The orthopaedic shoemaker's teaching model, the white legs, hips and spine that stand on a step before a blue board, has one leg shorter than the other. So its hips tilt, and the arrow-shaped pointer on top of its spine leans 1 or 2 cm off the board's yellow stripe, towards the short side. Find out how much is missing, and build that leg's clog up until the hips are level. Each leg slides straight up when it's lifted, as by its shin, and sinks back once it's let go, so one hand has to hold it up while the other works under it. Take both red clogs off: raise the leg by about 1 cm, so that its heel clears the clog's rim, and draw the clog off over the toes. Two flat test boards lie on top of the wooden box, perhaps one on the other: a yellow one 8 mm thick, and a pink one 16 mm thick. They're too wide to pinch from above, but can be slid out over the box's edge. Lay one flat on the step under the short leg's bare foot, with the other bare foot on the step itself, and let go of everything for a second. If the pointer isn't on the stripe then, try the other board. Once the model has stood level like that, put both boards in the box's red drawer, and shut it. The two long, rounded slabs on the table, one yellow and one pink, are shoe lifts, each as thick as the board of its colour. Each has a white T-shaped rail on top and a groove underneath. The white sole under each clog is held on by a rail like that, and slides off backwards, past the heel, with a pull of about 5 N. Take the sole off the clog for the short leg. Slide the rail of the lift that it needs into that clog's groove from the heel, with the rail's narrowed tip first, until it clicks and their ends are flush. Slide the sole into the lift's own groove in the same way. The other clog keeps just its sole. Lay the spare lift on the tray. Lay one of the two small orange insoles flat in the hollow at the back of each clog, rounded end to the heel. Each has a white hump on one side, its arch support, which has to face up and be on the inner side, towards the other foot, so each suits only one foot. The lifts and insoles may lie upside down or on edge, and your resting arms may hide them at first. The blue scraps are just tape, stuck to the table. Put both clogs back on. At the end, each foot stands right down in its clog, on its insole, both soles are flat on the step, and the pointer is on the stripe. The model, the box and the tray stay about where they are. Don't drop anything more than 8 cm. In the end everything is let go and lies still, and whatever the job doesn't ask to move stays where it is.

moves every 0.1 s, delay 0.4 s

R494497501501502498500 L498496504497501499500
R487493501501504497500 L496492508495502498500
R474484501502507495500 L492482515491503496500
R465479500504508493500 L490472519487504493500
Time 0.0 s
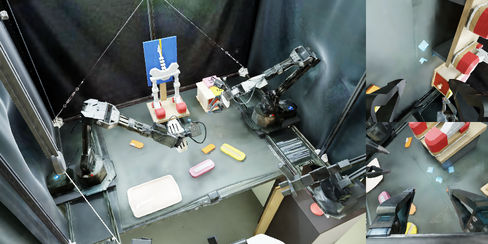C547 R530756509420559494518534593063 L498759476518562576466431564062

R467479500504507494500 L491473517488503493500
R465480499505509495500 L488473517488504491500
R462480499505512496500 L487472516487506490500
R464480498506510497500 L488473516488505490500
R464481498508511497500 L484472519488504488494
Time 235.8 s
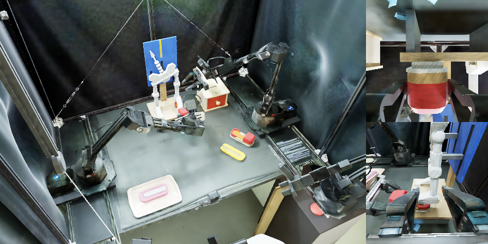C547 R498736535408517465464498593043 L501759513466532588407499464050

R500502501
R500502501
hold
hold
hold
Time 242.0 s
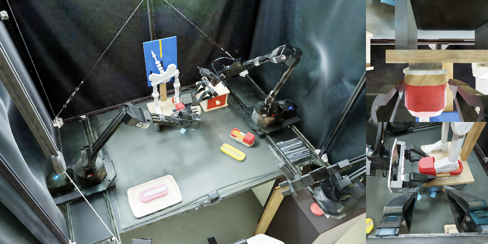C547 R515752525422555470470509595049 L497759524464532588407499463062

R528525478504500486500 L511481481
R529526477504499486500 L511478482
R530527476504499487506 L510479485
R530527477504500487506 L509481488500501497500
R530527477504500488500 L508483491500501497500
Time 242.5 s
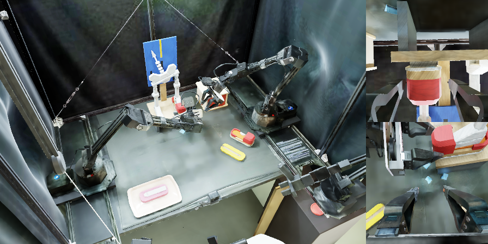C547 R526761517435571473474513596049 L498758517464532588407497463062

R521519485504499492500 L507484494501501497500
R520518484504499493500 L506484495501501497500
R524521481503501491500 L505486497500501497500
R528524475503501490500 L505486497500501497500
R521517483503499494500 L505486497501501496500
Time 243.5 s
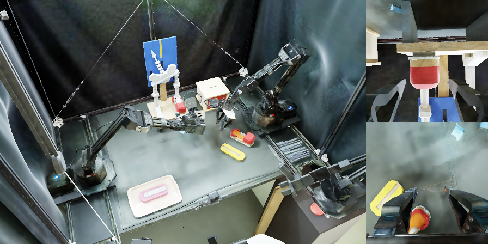C547 R547778500460590481487515598056 L501754512464532588407497463062

R504493472503502499500
R502490471504505500500
R501489470505511500500
R506492468507513501500
R511497473508513501500
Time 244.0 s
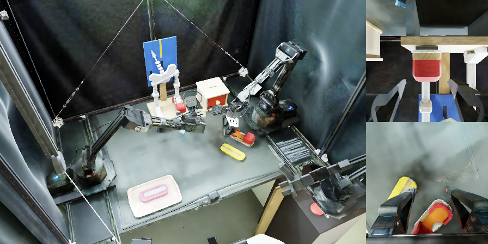C547 R553780489466593487501515599059 L502752512465533588407499464062

R514501477509514502500
R515503479509515502500
R517504477508516503500
R518504476507516504500
R518505478507514505500
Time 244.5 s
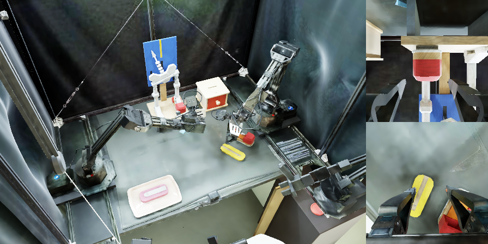C547 R556777478466594503527507596059 L502752512466533588407499464062

R516506481506512505500
R513505484505509504500
R507503490503504503500
R505505493502502502500
R504507495502501502500
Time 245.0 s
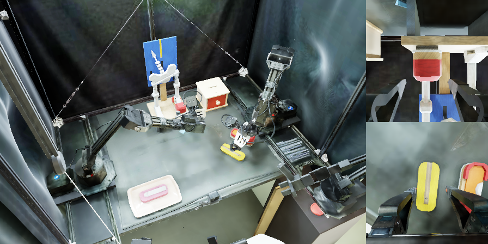C547 R563779469465591523553499585059 L502752512466533588407499464062

R504507494501501502500
R504507495501501502500
R504506495
R502506496
R501507498
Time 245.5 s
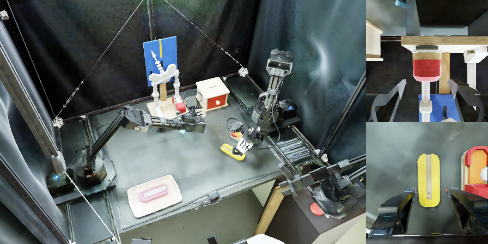C547 R567781466465589530562498579059 L502752512466533588407499464062

R501506498
R501504498
R501502499
R502502499
R501501499
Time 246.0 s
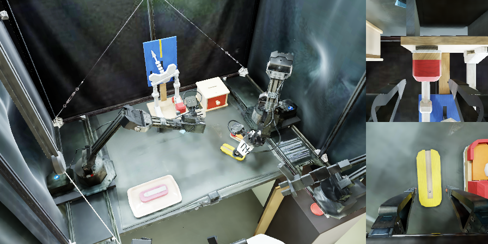C547 R567784465465588531563498577059 L502752512465533588407499464062

hold
hold
hold
hold
hold
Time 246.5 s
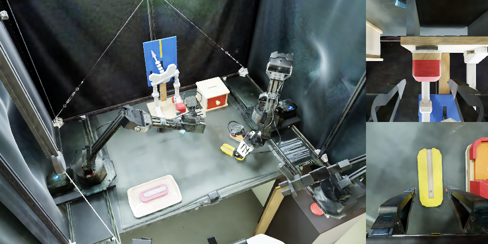C547 R567784464464588531563498578059 L502752512465533588407499464062

hold
R500501502
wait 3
R501503500
R501506501
R501506500
R501506500
R501507500
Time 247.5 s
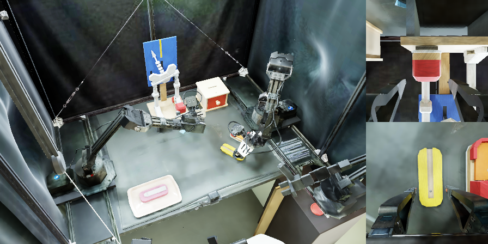C547 R567784465463588531562498579059 L502752512465533588407499464062

R501505500
R501504500
R501504500
R501505500
R500505500
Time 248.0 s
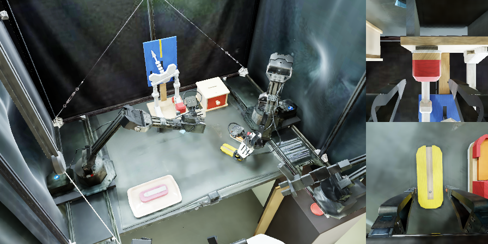C547 R568787465463588531562498579059 L502752512465533588407499464062

R500505499
R500505500
R500505500
R501505500
R500500500
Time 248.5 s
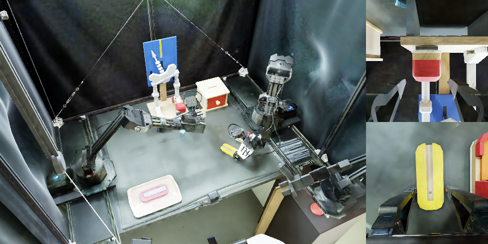C547 R568789465463588531562498579059 L502752512465533588407499464062

hold
R500499501
R500499501
hold
R500499500500500500479
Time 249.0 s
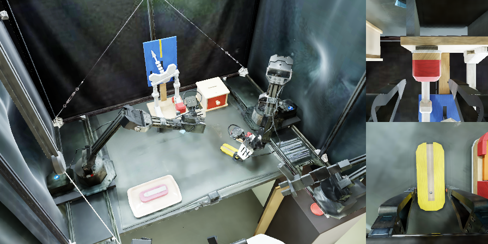C547 R568790464463587531562499579059 L502752512465533588407499464062

R500498500500500500479
R500499500500500500488
R500499499500500500488
R500499499499500500488
hold
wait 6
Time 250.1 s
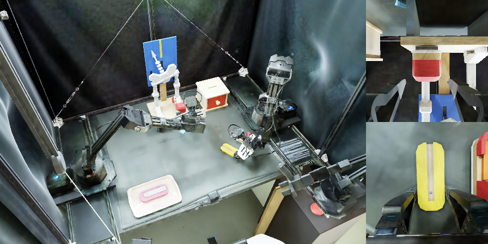C547 R568790465463588531562498579052 L502752512465533588407499464062

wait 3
R500496500 L503502499499502500500
R499493500 L505504498497504500500
R499488501 L512507495493509500500
R500485501 L516510493490513500500
R499485499 L519513491488516500500
R499487498 L521514490487517500500
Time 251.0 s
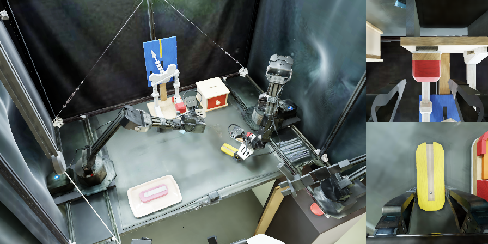C547 R568789464463588530562499579052 L502753512466533588407499464062

R499492497 L520515491486518499500
R499495496 L519516493486518499500
R499497497 L517515495487518499500
R498497496 L515515497487517499500
R495496494497500500490 L512515499487517498500
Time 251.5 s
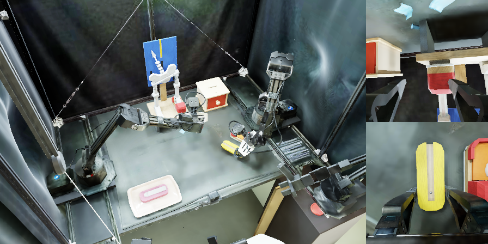C547 R568784465463588531561498579052 L509759509483547587401493485062

R491494493495500499490 L511516500487517498500
R482489491489501496490 L510516499488517498500
R475484490484502495490 L509515498489517498500
R470481489480503494490 L508516496489518497500
R469480489478503494490 L508515496490518497500
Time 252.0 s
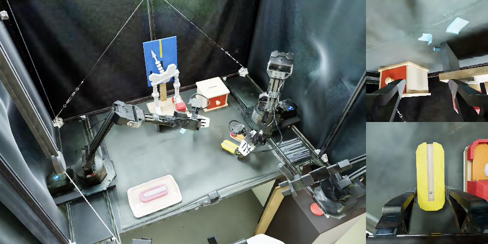C547 R568783465463588530561499579052 L516766505507564577401493515062

R469479489477503495490 L507516495491519496500
R469478489477504496490 L506516494491519495500
R471478489477504497490 L504514493493519494500
R471477489476503497490 L503514492494518493500
R471477491476504498490 L502511491498518492500
